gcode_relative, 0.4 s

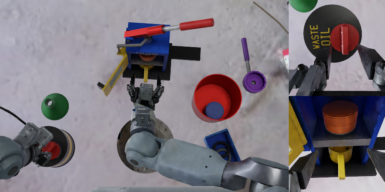R 437 18 135, 88 -6 -47, -6 -100 0, 76. L 179 333 206, 10 -7 -99, -61 -79 0, 39. Camera 127 26 1329, 19 0 -98, 0 -100 0

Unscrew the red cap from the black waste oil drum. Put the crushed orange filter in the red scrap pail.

T1 G91 G1 X9.0 Y-0.6 Z0.2 A0.0 B0.0 C0.0 S77.2
T2 G91 G1 X0.5 Y-0.7 Z-7.7 A0.0 B0.0 C0.0 S40.0
